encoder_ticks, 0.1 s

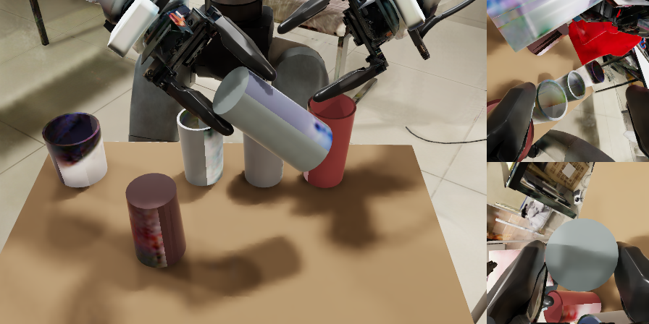R joints -47 -23 17 37 82 48 2, 415 -29 108, 58 67 -46, 20 -67 -72, 49. L joints -33 43 -24 15 -74 53 -30, 322 49 94, 33 -88 -35, -48 -47 74, 72. Camera 806 -57 374, -75 5 -66, 8 100 -1
1513,1790,2243,2468,2980,2592,2070,49,1670,2539,1775,2224,1211,2652,1701,72

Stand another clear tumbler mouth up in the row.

1577,1785,2181,2423,3054,2598,2075,6,1711,2499,1830,2256,1139,2638,1741,73
